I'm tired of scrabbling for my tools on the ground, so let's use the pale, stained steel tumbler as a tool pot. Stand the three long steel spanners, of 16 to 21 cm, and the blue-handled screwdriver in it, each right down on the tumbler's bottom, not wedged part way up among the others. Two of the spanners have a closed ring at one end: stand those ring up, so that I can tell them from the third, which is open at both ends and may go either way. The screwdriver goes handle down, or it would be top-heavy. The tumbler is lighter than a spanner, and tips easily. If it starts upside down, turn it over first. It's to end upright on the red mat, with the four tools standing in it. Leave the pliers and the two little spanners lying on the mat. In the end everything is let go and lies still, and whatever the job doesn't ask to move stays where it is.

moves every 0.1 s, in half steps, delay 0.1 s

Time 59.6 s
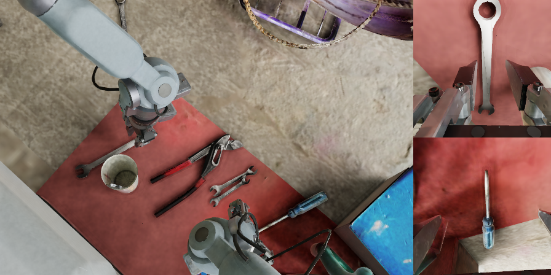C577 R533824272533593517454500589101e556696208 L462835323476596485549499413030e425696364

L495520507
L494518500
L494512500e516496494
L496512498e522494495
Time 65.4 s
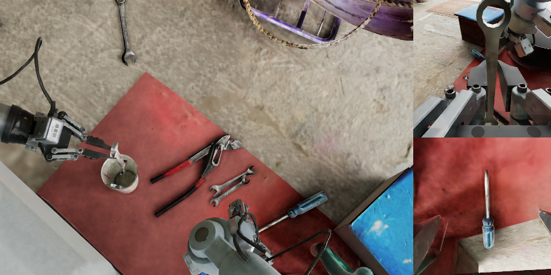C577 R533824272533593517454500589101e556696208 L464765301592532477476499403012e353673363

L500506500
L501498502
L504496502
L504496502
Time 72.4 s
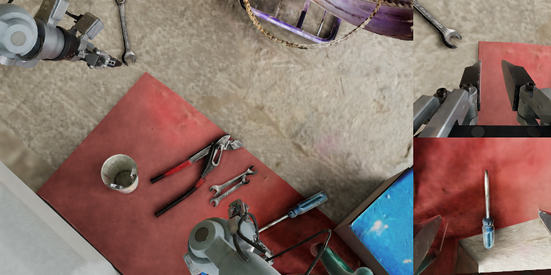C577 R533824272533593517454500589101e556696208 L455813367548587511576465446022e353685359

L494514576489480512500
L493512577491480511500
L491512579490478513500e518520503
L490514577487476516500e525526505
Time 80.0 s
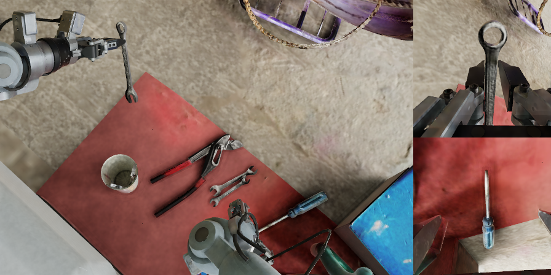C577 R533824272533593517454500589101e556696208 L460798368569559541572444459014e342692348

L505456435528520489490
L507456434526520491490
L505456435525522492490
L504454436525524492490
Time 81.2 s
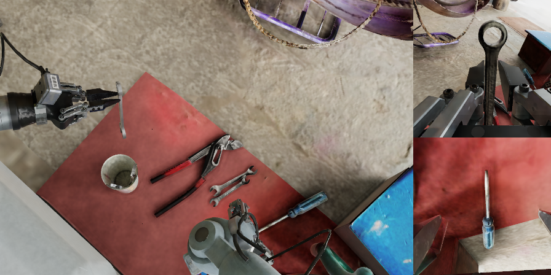C577 R533824272533593517454500589101e556696208 L463767327595525517523477405014e334684343

L505438435519530494490
L506434437519532494490
L505438432517532496490
L507438434517532496490
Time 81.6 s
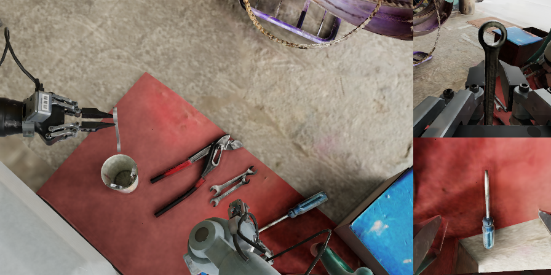C577 R533824272533593517454500589101e556696208 L463756312598521497499491400014e333678344

L508476438515532495490
L508512448512528495490
L506522476509514498490
L504526499
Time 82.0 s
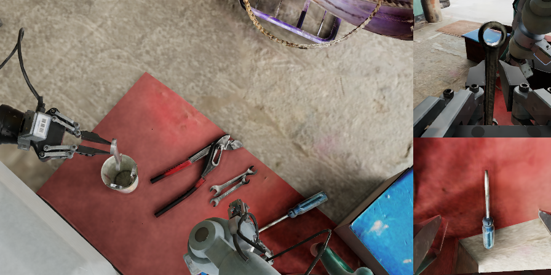C577 R533824272533593517454500589101e556696208 L464755301596520480480499402014e333677344

L504532502
L503534503
L503528503e494526481
L503522503e493522482
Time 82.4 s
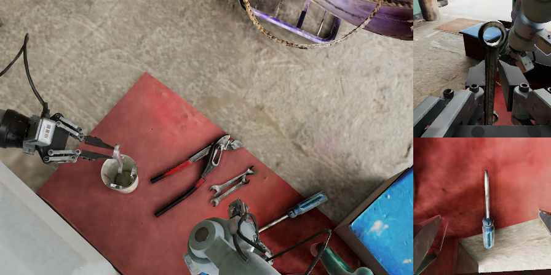C577 R533824272533593517454500589101e556696208 L464761300596520480479499402014e333682342

L501518504
L501514504
L503510503
L503510503
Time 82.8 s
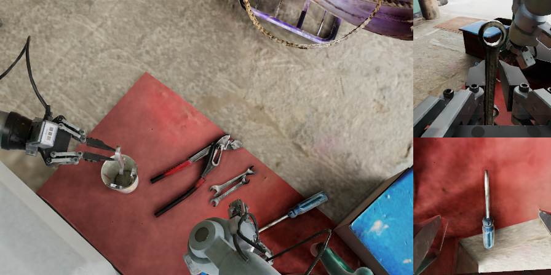C577 R533824272533593517454500589101e556696208 L464764300596520480480499402014e332686340

L503512503
L503510503
L503502503
L503498503
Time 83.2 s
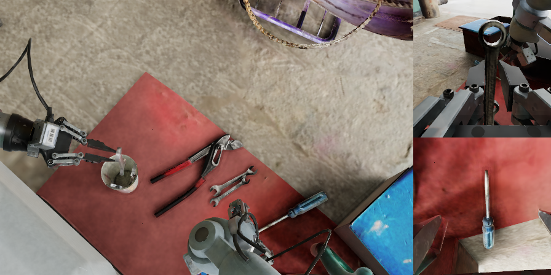C577 R533824272533593517454500589101e556696208 L464767300596520480480499402014e332687340

L503496503
L503496503
L503498503
L503498503
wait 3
L500502500496502501507
L500506500491502502500
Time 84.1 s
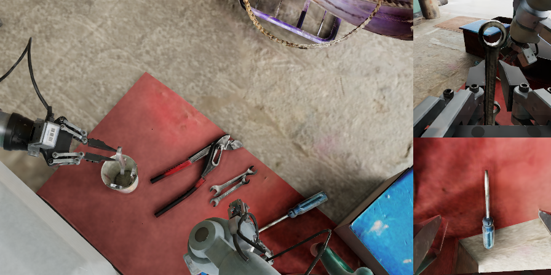C577 R533824272533593517454500589101e556696208 L464766300596520479479498402014e333688339

L498534501
L497560500
L494576500
L494578502
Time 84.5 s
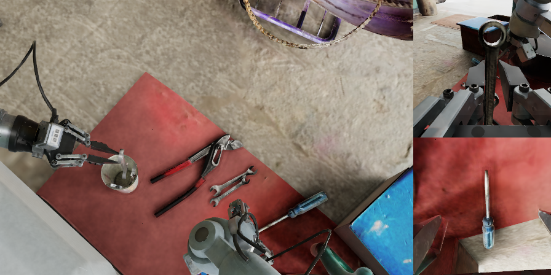C577 R533824272533593517454500589101e556696208 L464774300596519479479496402015e334693337

L496564501e501544465
L495564504e500544460
L495570507497500503500
L492558507
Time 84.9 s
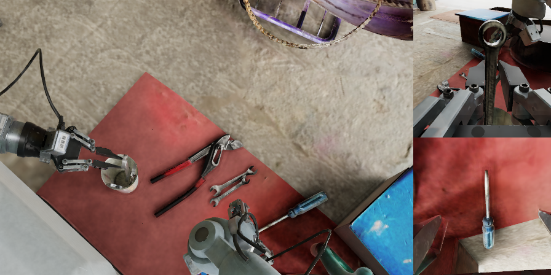C577 R533824272533593517454500589101e556696208 L464789300595520478478495403015e335704330

L497548508
L500544506496500501500e507532471
L497532503e501524470
L497526508
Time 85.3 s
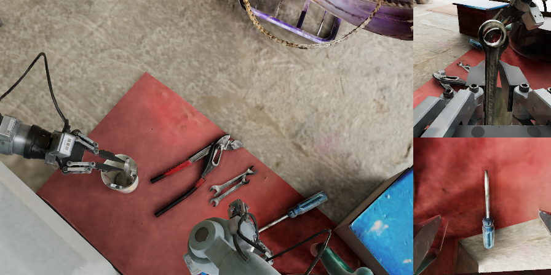C577 R533824272533593517454500589101e556696208 L464797301595520477478494403015e337710326

L497526505496498501500
L498526504
L500516503
L501510504494500502500e499510480
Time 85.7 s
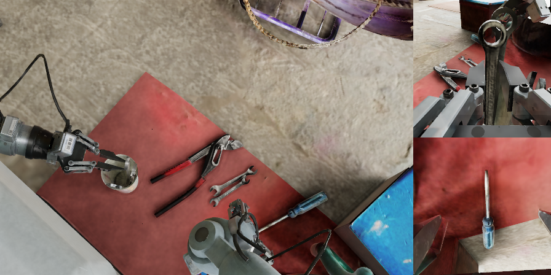C577 R533824272533593517454500589101e556696208 L463801302595520478479492403015e338713323

L501508507491500502500e497512479
L500512513491498502500
L499512511491500502500
L502510509494500502500
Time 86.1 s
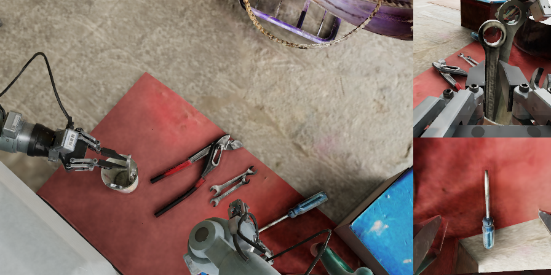C577 R533824272533593517454500589101e556696208 L464803304595520476479486403015e338715321

L502510509494500502500e501510483
L501506502494500502500e499510480
L498502504
hold
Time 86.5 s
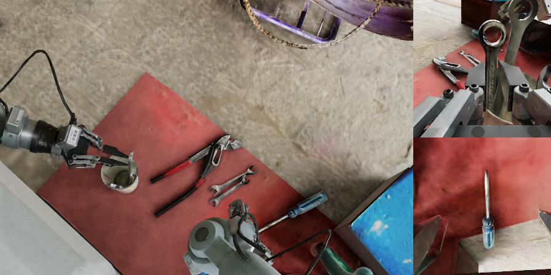C577 R533824272533593517454500589101e556696208 L464804305595521476479484403015e339716320

hold
hold
hold
hold
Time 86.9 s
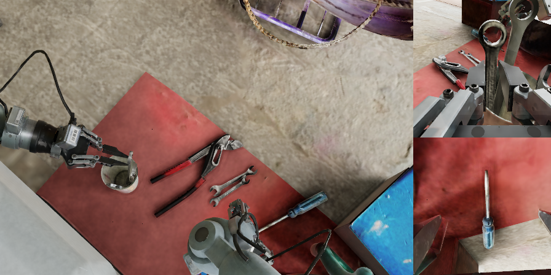C577 R533824272533593517454500589101e556696208 L464804305595521476479484404015e339716319

hold
hold
hold
R500500500500500500460 L500500500499500498514
R500500500500500500460 L500500500499500498510
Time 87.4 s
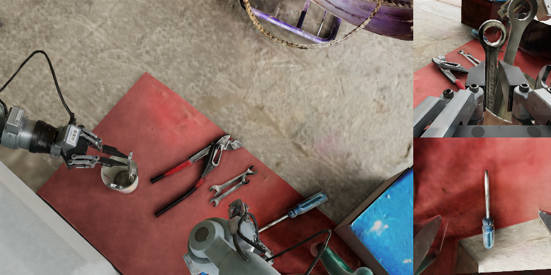C577 R533824272533593517454500589091e556696208 L464803305595520476479483404017e339716319

R500500500500500500460 L498504501500500500507
R500500500500500500460 Le496506480
R505530503500500500464e487524490 L475492508503500503500e477484483
R511560507501500502477e479540494 L449482514502500509500
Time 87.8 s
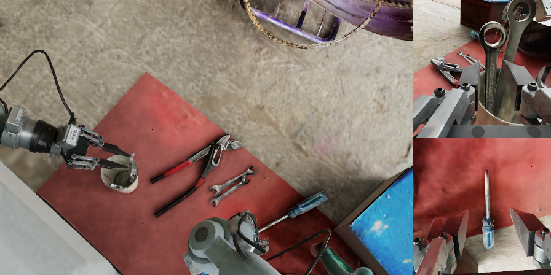C577 R533825273533593517454500589033e555698208 L463803306595521476480483404024e337714318

R511562501498500501491 L448482510501502507500
R511548498 L456470514503500510500e461444507
R507540502 L455464518504500517500e455426512
R506536500 L459460519504502517500
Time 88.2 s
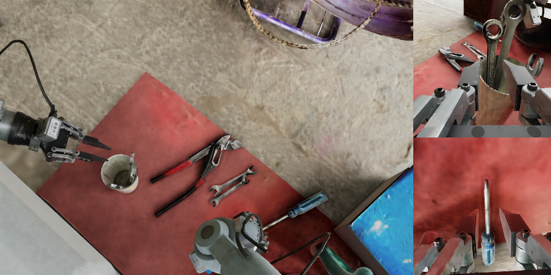C577 R535835273532593517454500589024e552703209 L453800309593529477481484403024e331705320

R503522500e488518492 L480472507502502509500
R503512500e490514488 L485476505501500504500
R500510497 L485476510501500507500
R503510497 L485476513502502509500
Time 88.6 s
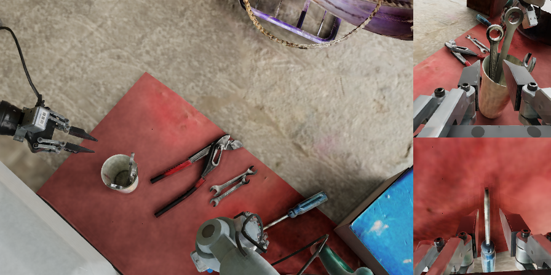C577 R535839273532593517454500589024e550706209 L448795312590537477482484403024e326694325

R500508500 L491478508501502507500e490468506
R498506501 L493484504e490476501
R498506501 L494484505501500504500
R500506503 L494488505
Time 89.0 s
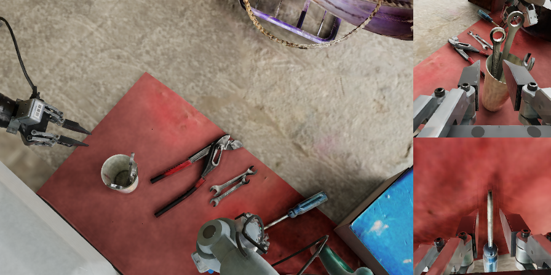C577 R536840273532593517454500589024e550707209 L445791314588542478483484403024e325687328

R498504501 L494486502500502503500
R498504501 L493490504501500504500
R498506501 L494490505
R498504501e493508492 L497492497
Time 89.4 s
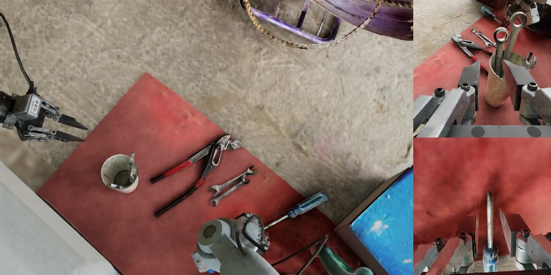C577 R536841273533593517454500589024e550707209 L444789316587544479484485403024e325683331

Re495506491 L500496500
hold
hold
hold
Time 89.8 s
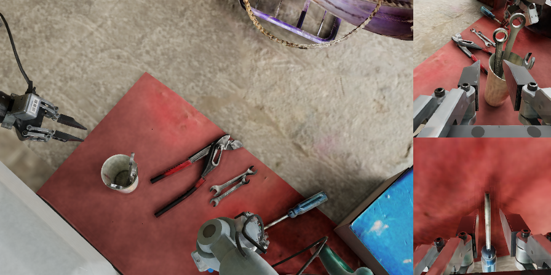C577 R536841274532593517454500589024e549708208 L444789316587545479484485403024e325682332

R500504497500500500476
R500506497500502500476
R499504498500500500486
R500502500500500500495
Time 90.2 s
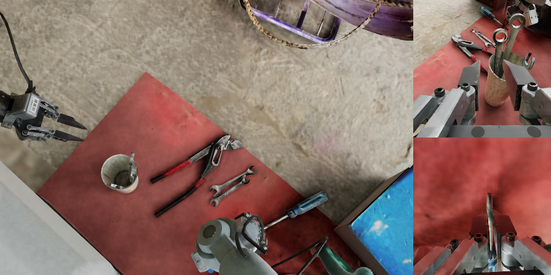C577 R536841273532593517454500589006e550707207 L444788316587544478483485403024e325681332

R500502500500500500495
R500502500500500500495
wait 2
R500456503502504506495
R500410506503508513495
R498402523508514522495
R489416536512516529495
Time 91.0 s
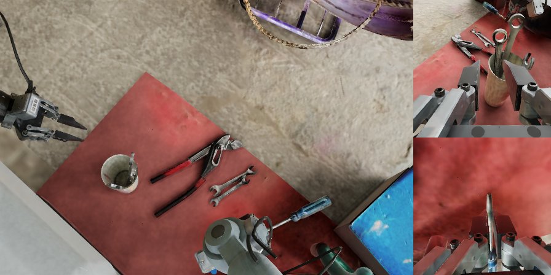C577 R535830273524596516460495592006e552701201 L444788316587544478483485403024e325682332

R486426536512518529495
R486428539512520529495e501470455
R475428542512518529495e496478459
R470430542512520529495
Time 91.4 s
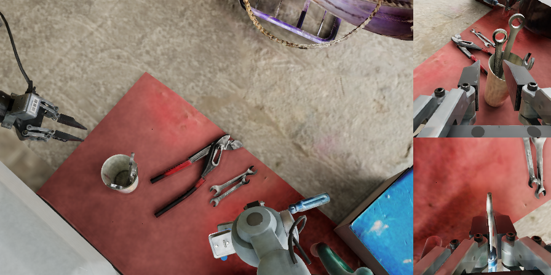C577 R531816279505598520477481595006e554693193 L444788316587544478483485403024e325682332

R460430542512518529495
R458430546512518529495
R454428550512518529495
R449428551513518528495
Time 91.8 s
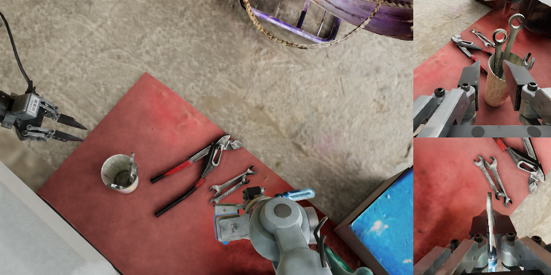C577 R522805285488596526494473596006e553690189 L444788316587544478483485403024e325682332

R442428552513518528495
R436430552512520529495
R429430550510520531495e488518489
R427430550512518529495e485522489
